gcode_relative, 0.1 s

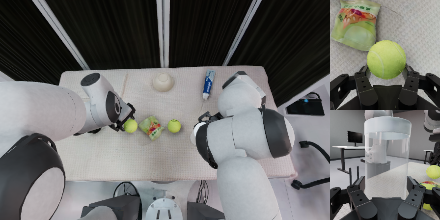R 397 -134 92, -65 76 0, 75 65 6, 72. L 430 211 45, -13 -21 -97, -85 53 -1, 56. Camera 181 11 858, 38 3 -92, 10 -100 1

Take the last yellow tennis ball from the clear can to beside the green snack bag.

T1 G91 G1 X0.0 Y0.0 Z0.0 A0.0 B0.0 C0.0 S31.9
T2 G91 G1 X1.1 Y0.8 Z0.3 A0.2 B0.3 C0.5 S16.2
